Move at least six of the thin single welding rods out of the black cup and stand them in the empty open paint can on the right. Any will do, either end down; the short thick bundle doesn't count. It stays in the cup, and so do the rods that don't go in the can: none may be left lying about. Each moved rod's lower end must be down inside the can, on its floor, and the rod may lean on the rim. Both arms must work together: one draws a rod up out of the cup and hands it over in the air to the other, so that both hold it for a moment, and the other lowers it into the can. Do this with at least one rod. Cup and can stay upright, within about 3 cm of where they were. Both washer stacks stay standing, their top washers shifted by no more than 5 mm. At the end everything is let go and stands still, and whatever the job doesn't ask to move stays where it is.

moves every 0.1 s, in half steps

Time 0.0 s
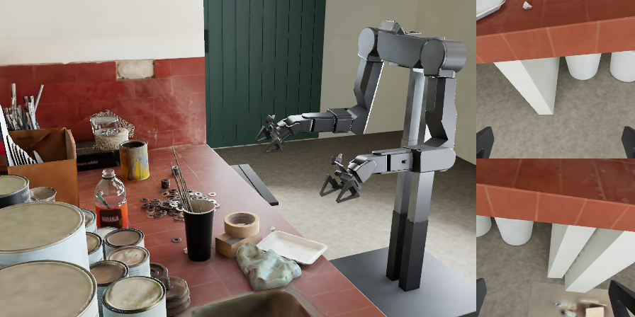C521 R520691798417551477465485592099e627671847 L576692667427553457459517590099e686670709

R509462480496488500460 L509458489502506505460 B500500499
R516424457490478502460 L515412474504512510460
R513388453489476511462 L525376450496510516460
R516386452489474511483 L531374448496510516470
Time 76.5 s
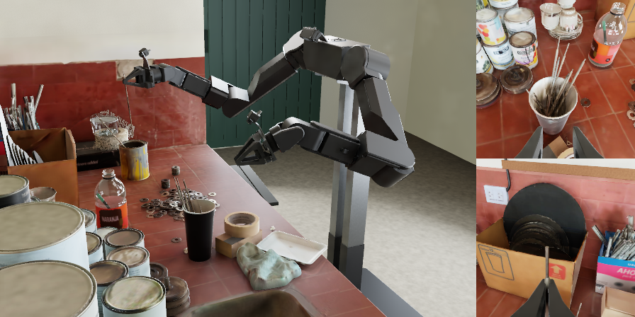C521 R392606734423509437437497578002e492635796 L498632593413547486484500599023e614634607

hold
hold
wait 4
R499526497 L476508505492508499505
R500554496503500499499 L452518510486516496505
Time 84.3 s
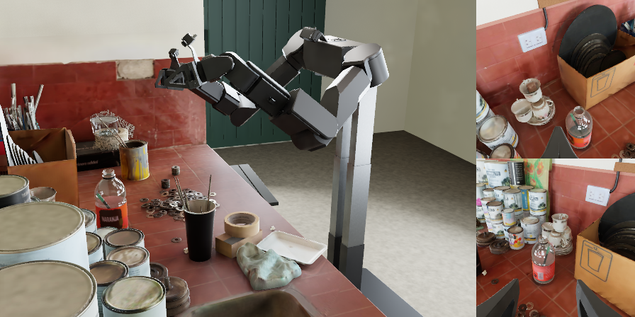C521 R432605707459512410409499541046e497643793 L450580605406532507511511599000e559610607

R524488484502494501500 L539536484503496497524
R532486476502492501500 L552548479502496496518
R536484472502490501500 L558540470499494497500
R532484474502492501500 L558532475498494499500
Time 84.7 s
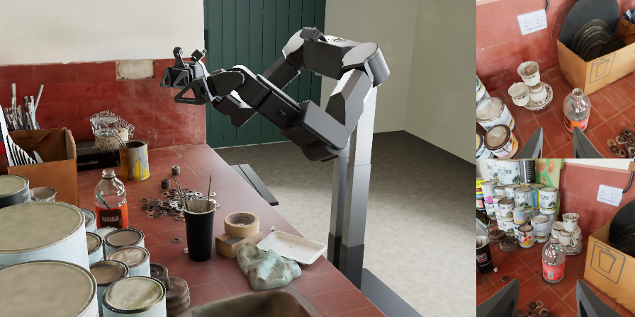C521 R438603703464514408407499536046e497643792 L459591602407535507510507599023e568618605

R532480474500492500500 L557534478499496497500
R534482475500490500500 L557538478500496496500
R532482474501490503500 L556536476499496497500
R532482476501492503500 L555536477497496497500
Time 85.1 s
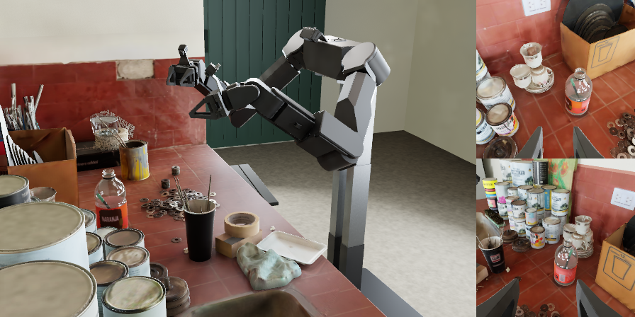C521 R444600699470515406405499530046e497643790 L469601598408539505508505600023e579624604

R532482474502492501500 L555536477499496497500
R535482473502492501500 L554534479499496497500
R533482473500492500500 L556536476498494495500
R534482475500490500500 L555534477499496497500
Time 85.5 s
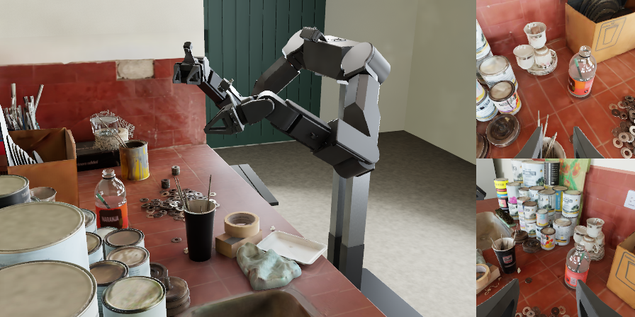C521 R449598695474516405403499526046e496643787 L477610595409542504506503600023e588628604

R532484474502490501500 L554534479499496497500
R532482476502492501500 L555538477500496496500
R534482475502492501500 L554536479499496497500
R532484476502492501500 L550532480497496497500
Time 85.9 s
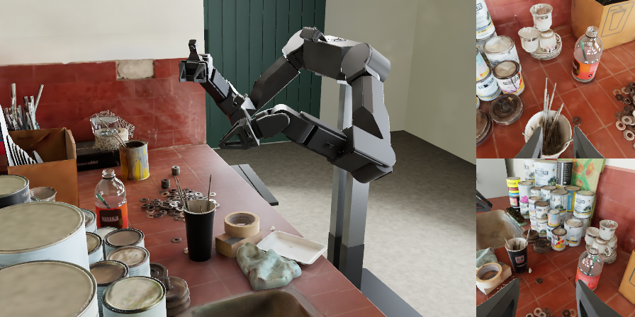C521 R456595691481517403402499519046e495642784 L489620590410544502503501600023e601631604

R526484480500492500500 L543526485497498497500
R520486484 L533516488498498499500
R511494489 L521504491
R513494490501496503500 L518502492498498499500
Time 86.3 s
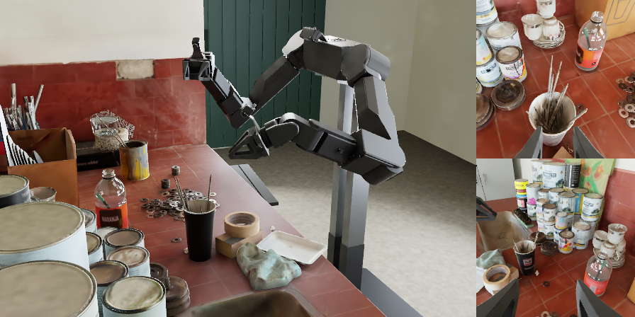C521 R460594688484517403401500516046e494642782 L494625588411546501501500600023e607632605

R511494489 L518500492
R510492491 L519504491
R510494491502498501500 L516502494
R508496490 L514500493498498499500
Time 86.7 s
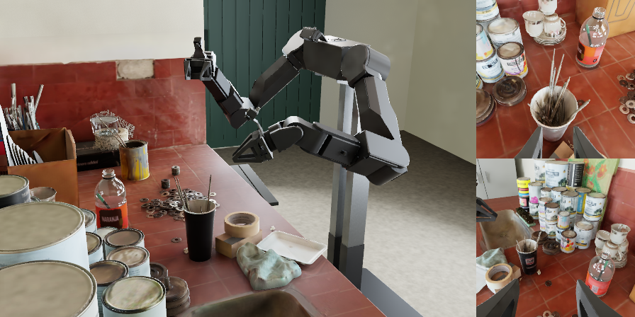C521 R461593687485518403401499515046e494642781 L497628587411546501501499600023e610632605

R508494490500498500500 L516500494
R510494491 L515498495
R508494492500496500500 L513498495
R505494493 L509496495
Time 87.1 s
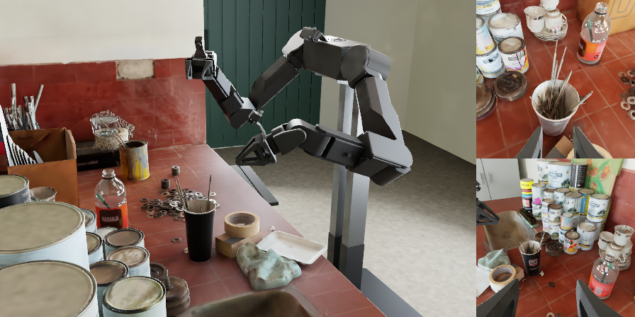C521 R463592686487518402401500514046e494642780 L499629587412547501500499600023e612632606

R500496496 L506490496
L504490495
R500502496 L503490497e498500499
R499502497 L503490497
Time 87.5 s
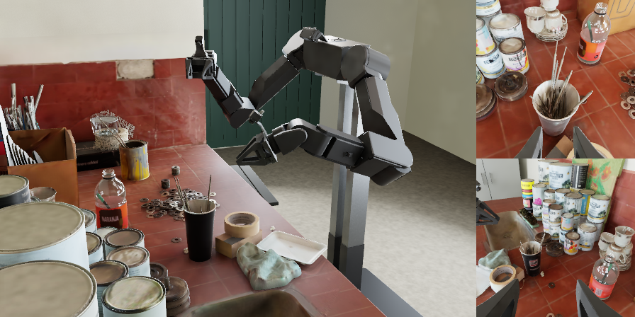C521 R463592686487518402401500513046e494641780 L499629586411546500500499600023e613632606

L502492496
hold
hold
hold
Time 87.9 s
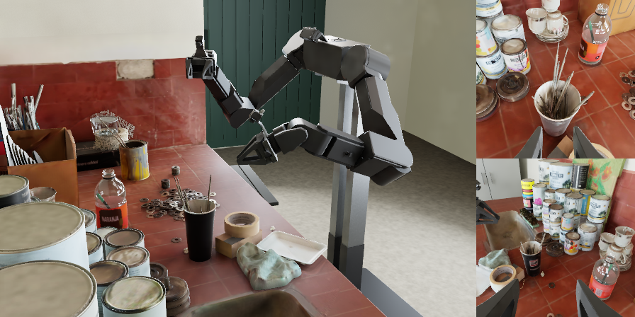C521 R463592686487518402401499513046e493641780 L499628586411546500500500600023e613632606

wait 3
L490512509495512502505
L480526516488522508505
L479546504491522507500
L478548501493522506500
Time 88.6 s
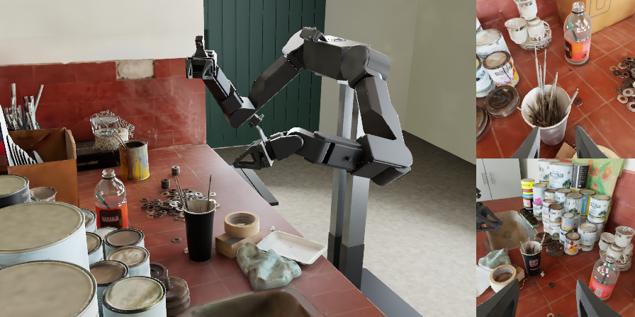C521 R463592686487518402401499513046e493641780 L497633591410541512518511598027e611632605

L474544500493520506500
L472542504494522508500
L472540505492522508500
L471540503492520508500
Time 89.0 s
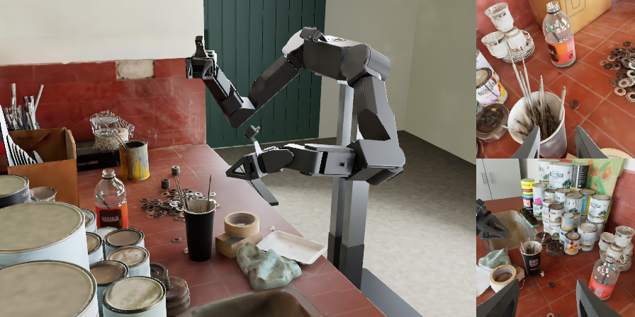C521 R463592686487518402401499513046e493641780 L493640594410538524533520592027e607632605

L467532506495518507500
L467528506500510504500
L472520504501506503500
L476516505
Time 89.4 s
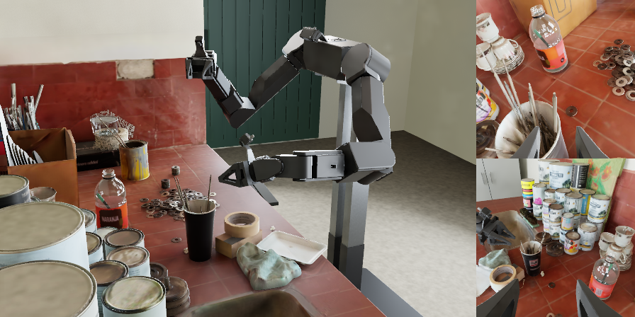C521 R463592686487518402401499513046e493641780 L487646596412535532542525587027e600632605

L476512501
L480508502
L481508505
L482506501
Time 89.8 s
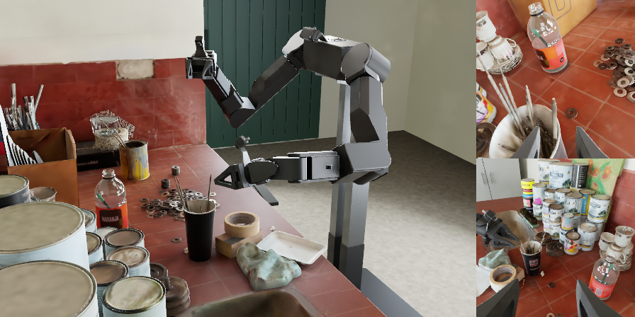C521 R463592686487518402401499513046e493641780 L485648597412535533542525587027e597632605

L481506503
L481506503
L486504503
L489502500
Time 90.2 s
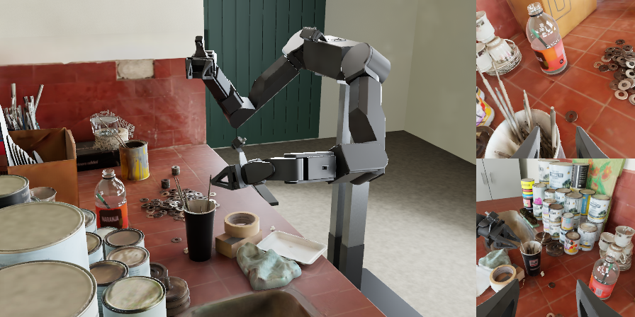C521 R463592686487518402401499513046e493641780 L483649598412535533542525587027e595633606

L493500497
L493500495
L494500498
L494500498
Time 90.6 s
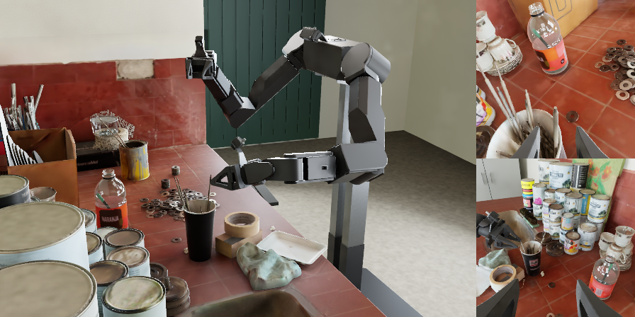C521 R463592686487518402401499513046e493641780 L482649598412535532542525587027e595633606

L496500500
hold
hold
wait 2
L486504503
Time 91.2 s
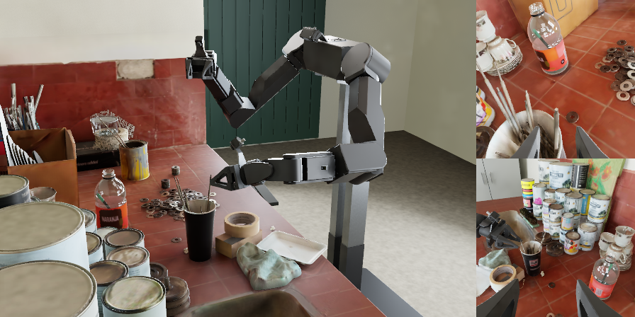C521 R463592686487518402401499513046e493641780 L481649598412535532542525587027e593633606

L474508506
L469510511
L474512511
L486508503498500499473
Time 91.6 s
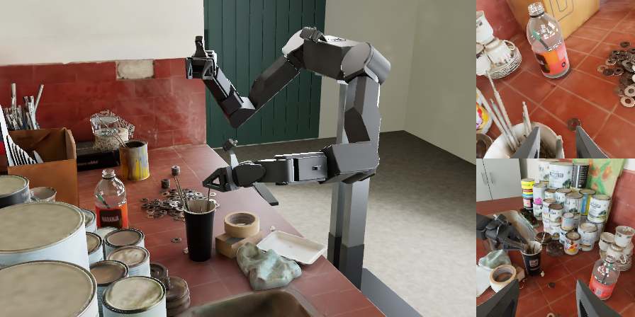C521 R463592686487518402401499513046e493641780 L476651600412535533542525587020e589633607

L496502498500500500473
L502500496500500500487
hold
hold
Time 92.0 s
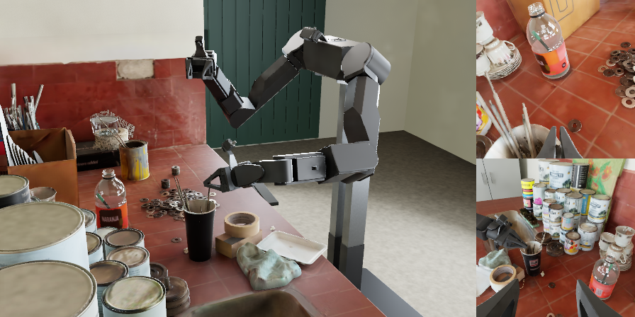C521 R463592686487518402401499513046e493641780 L476651599412534533542525587002e588633607

hold
L504486500498500504498
L505472504499500508498
L509440510500500506498
L511408511
L511392509497500503498
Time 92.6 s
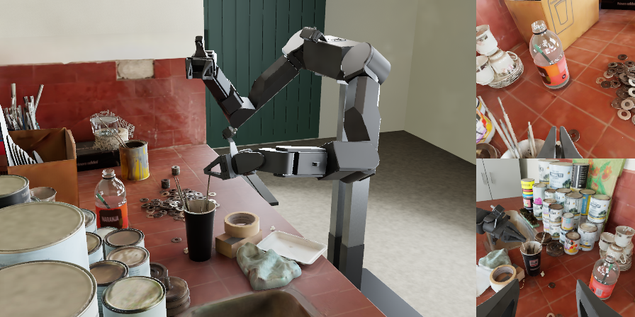C521 R463592686487518402401499513046e493641780 L476640602412533533541523588002e589632606

L511386509500500500498
L507374509497502501498
L508372508497502503498
L508380506500502500498
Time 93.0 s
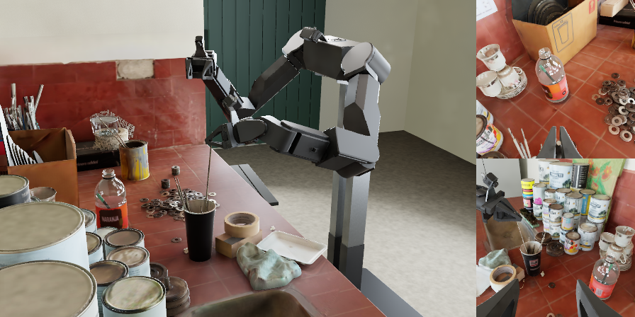C521 R463592686487518402401499513046e493641780 L477618603412534534542519589002e588626603

L507388509502502496498
L504388506502500496498
L505386504502502496498
L504388502503502497498
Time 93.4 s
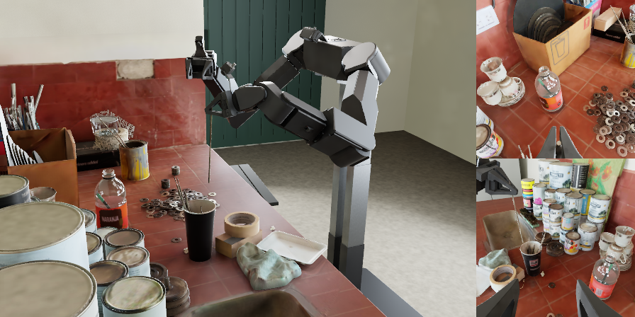C521 R463592686487518402401499513046e493641780 L477596604414536536543513589002e583616599

L503388497506500496498
L504436495
L501480492
L503508493
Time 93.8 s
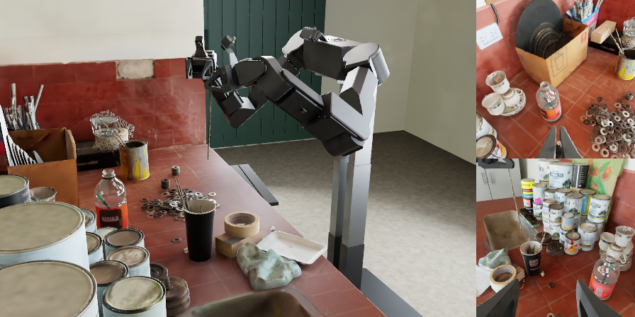C521 R463592686487518402401499513046e493641780 L477582604414535538544511589002e580609598

L503512493
L504510495
L504510495
L504510495
L503506499
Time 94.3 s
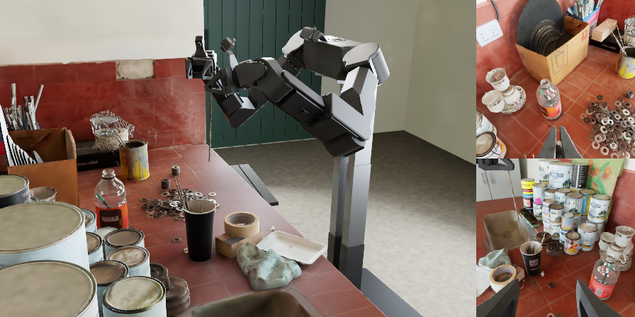C521 R463592686487518402401499513046e493641780 L478583604415536537543511589002e580609597

hold
hold
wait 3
R498502488497500501500 L491500527500504500498
R498506480 L482504553501506498498
